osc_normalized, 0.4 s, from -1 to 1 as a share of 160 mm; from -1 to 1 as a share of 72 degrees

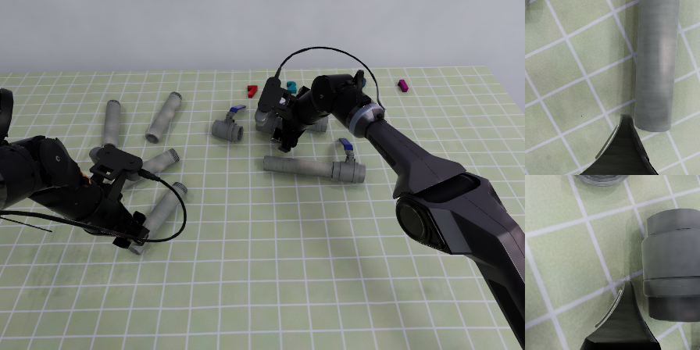R 583 -3 23, 48 36 -80, 86 -36 36, 54. L 307 266 66, 19 -10 -98, -46 -89 0, 54. Camera 32 38 551, 62 0 -78, -2 -100 -2

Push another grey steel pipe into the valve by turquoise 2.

[-0.004, -0.006, 0.049, 0.002, -0.001, -0.001, 0.39, 0.000, 0.000, 0.000, 0.000, 0.000, 0.000, -0.07]
